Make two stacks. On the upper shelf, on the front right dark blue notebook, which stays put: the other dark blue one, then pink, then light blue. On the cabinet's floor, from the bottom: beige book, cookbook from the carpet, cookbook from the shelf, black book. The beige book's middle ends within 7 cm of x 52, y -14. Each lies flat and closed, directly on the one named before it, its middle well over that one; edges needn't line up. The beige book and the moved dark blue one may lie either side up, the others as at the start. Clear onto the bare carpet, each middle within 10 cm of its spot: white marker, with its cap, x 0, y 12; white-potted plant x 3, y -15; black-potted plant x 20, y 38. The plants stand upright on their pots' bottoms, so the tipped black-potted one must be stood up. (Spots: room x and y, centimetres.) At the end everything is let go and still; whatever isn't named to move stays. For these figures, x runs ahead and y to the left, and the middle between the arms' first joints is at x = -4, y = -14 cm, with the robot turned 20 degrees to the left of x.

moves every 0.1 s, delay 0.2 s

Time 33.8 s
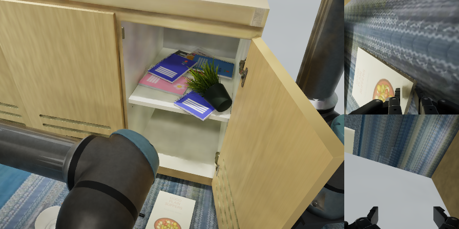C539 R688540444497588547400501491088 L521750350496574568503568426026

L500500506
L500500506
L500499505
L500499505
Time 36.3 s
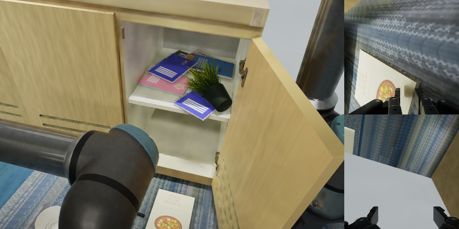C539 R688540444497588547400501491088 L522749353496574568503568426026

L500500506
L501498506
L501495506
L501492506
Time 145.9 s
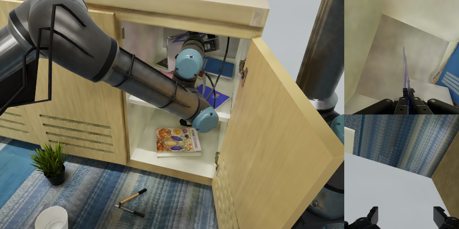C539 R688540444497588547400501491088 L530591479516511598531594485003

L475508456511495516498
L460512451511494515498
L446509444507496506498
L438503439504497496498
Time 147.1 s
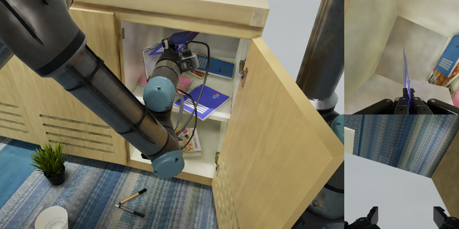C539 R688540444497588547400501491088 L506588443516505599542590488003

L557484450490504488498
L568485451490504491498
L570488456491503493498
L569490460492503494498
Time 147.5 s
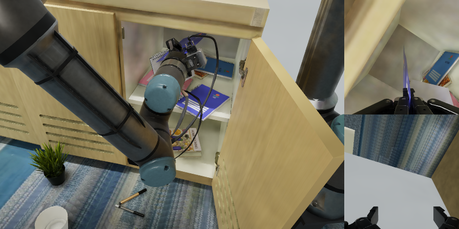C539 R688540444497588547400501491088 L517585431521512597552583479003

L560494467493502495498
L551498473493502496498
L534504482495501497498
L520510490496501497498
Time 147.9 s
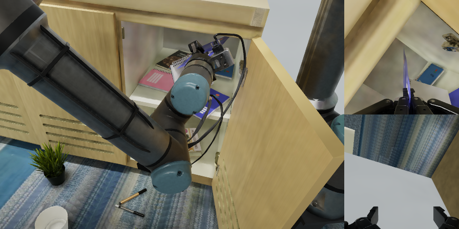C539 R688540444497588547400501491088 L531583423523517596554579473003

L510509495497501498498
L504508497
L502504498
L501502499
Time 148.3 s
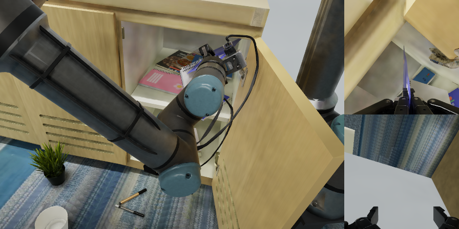C539 R688540444497588547400501491088 L537585420525520595556577469003

hold
hold
hold
hold
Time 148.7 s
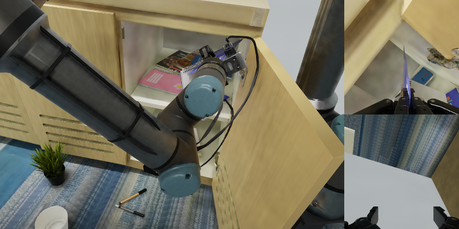C539 R688540444497588547400501491088 L538586419525521595556577468003

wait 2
L499507500
L498514501500499500498
L496518502
L495521504
L488519507
L482517511
L473520516501499501498
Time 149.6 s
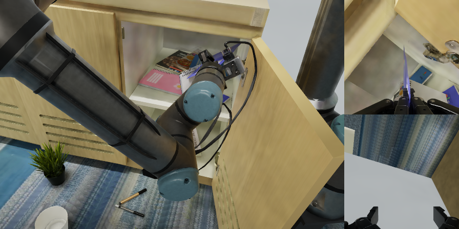C539 R688540444497588547400501491088 L537590420525521595556576469003

L466523519502499502498
L466528519502500503498
L468533518502500504498
L478539514503502506498
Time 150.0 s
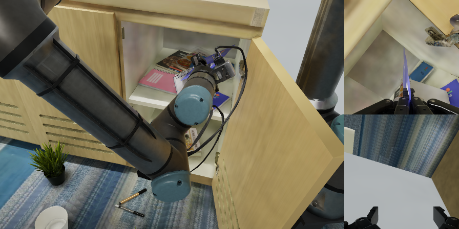C539 R688540444497588547400501491088 L531594423524520595556577470003

L486544510504503507498
L497551505505504509498
L506557501506505510498
L511558498506505510498
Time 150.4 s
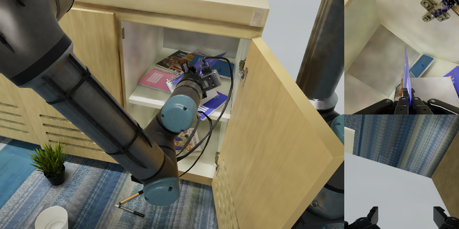C539 R688540444497588547400501491088 L525604426524519595551581471003

L514557496506505511498
L512551496506504510498
L510545496506503509498
L507535497505502507498
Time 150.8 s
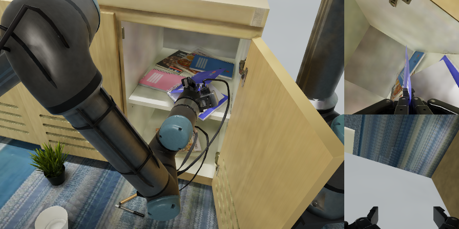C539 R688540444497588547400501491088 L527616426527516595544586473003

L504527498504501506498
L502518499502500504498
L501511499
L501506500
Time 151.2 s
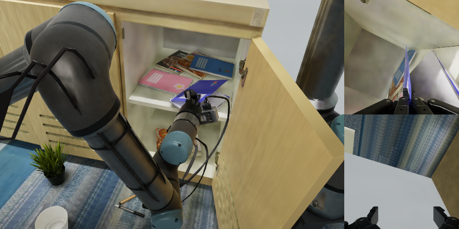C539 R688540444497588547400501491088 L529625425527514595538589476003

L501503500
L501502500
hold
hold
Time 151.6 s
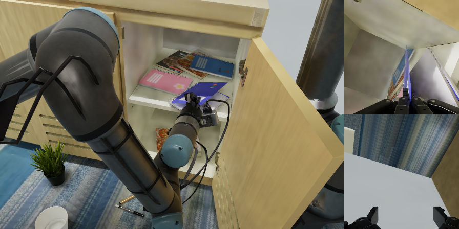C539 R688540444497588547400501491088 L529627425527514595536590476003

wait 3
L500500500500500500524
L500500500500500500524
L500500500500500500524
L500500500500500500524
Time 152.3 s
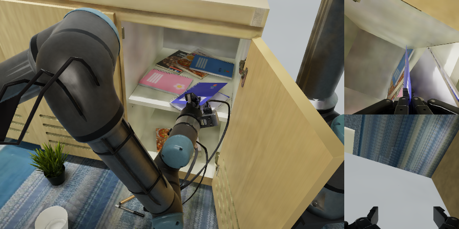C539 R688540444497588547400501491088 L530628425527514595536590476003

L500500500500500500517
hold
hold
hold
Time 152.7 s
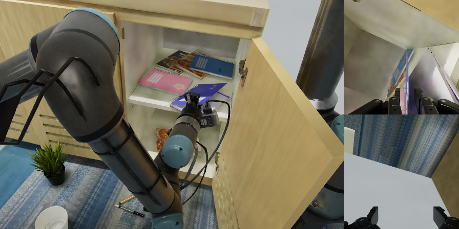C539 R688540444497588547400501491088 L530628425527514595536590476026

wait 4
L498499492
L496499484
L492497473
L490494465
L488490464
L488488466499501501500
L488482477498502503500
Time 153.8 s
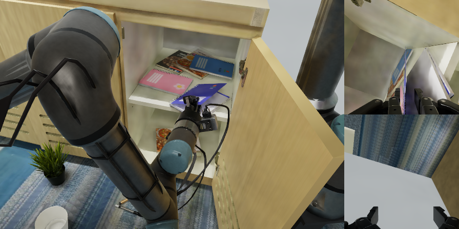C539 R688540444497588547400501491088 L528627418527514595536590476026

L488478487496502505500
L491476499494503508500
L494476508492503510500
L500481518491504512500
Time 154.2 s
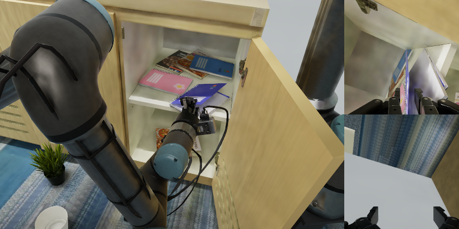C539 R688540444497588547400501491088 L525624413528516595534591475026

L506486527489504514500
L512495529488505516500
L517501530487505517500
L520508521486506518500
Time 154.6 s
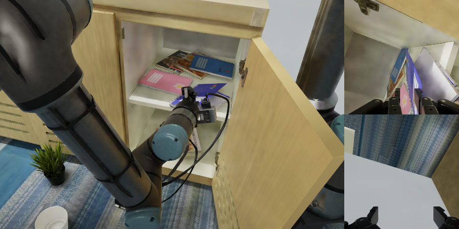C539 R688540444497588547400501491088 L526620417528527592522591466026

L522513513486506518500
L521522505484507520500
L521528500482507523500
L517532498483507521500
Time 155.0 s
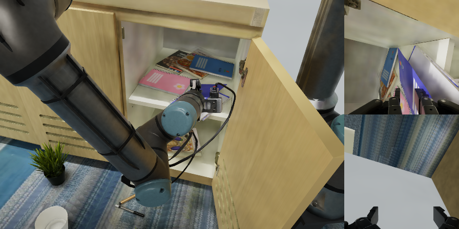C539 R688540444497588547400501491088 L530622422528540587508590456026

L513533497485506519500
L509527498489505514500
L506522499492503510500
L503514499495502506500
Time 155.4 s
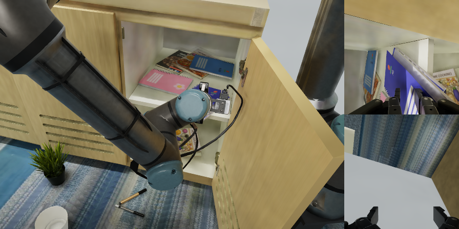C539 R688540444497588547400501491088 L535630422523558578488582443026

L502510500497501504500
L500506500
L500503500
hold
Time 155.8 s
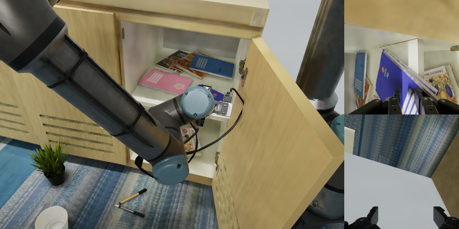C539 R688540444497588547400501491088 L536633421522562576483579441026

hold
hold
hold
L495489497
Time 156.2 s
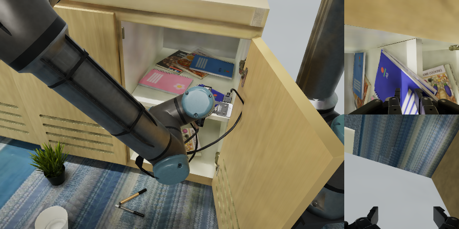C539 R688540444497588547400501491088 L536634421521562575483578440026

L491478494499500500500
L480474499498501501500
L471472505496502501500
L455480521494504501500
L442487536492504502500
L430492548490505502500
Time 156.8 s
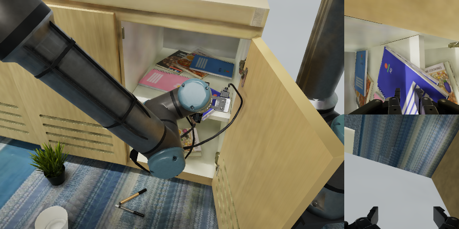C539 R688540444497588547400501491088 L532629421521564574481577439026

L422494555489505503500
L419493556488505503500
L417492555488505504500
L426494551489505503500
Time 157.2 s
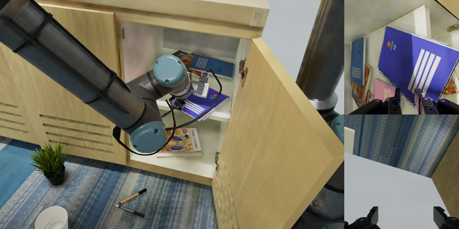C539 R688540444497588547400501491088 L516627432522570568477571434026

L435497547490505503500
L451509545492504503500
L466520544494503502500
L481527539496502501500
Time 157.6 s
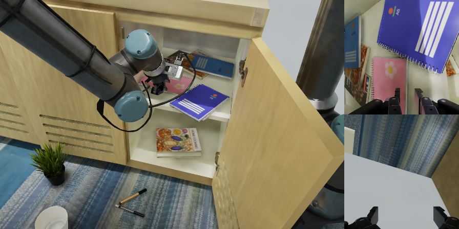C539 R688540444497588547400501491088 L498626445523577560472564428026

L493531535
L498524525
L500516516
L501509509
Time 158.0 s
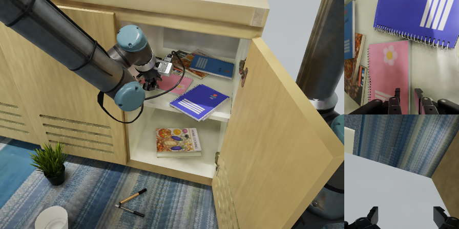C539 R688540444497588547400501491088 L492633455523580556470560426026

L501504505
L500501502
hold
hold
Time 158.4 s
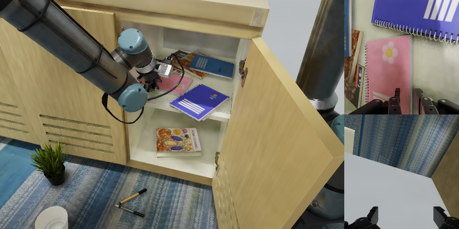C539 R688540444497588547400501491088 L492635458523580556470560426026

L500498498
L500499498
L500499498
L500498499
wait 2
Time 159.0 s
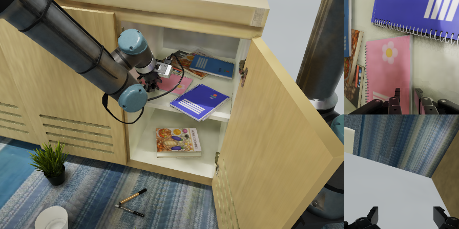C539 R688540444497588547400501491088 L492635458523580556470560426026

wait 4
L500501501
L501502502
L501503502
L501503503
L501504503
L502504503
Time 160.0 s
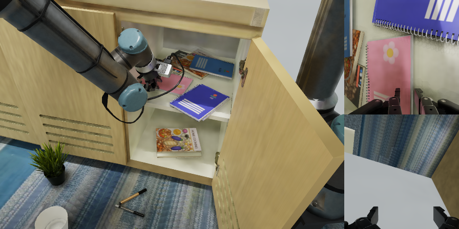C539 R688540444497588547400501491088 L492635458523580556470560426026

L502504503
L502504503
L501504503
L501504503
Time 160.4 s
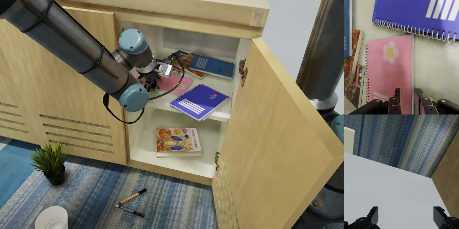C539 R688540444497588547400501491088 L493636459523580556470560426026

L501504502
L501504502
L501504502
L501504502
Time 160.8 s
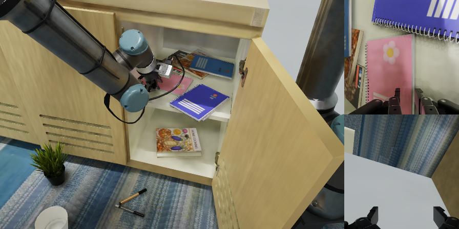C539 R688540444497588547400501491088 L493636459523580556470560426026

L501504502
L501504502
L501504502
L501504502
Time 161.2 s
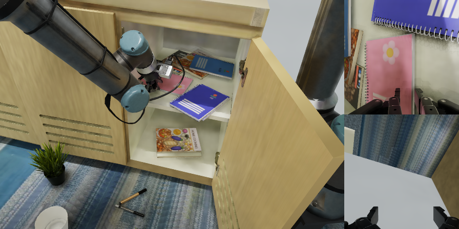C539 R688540444497588547400501491088 L493637460523580556470560426026

L501504502
L501504502
L501505502
L501504501
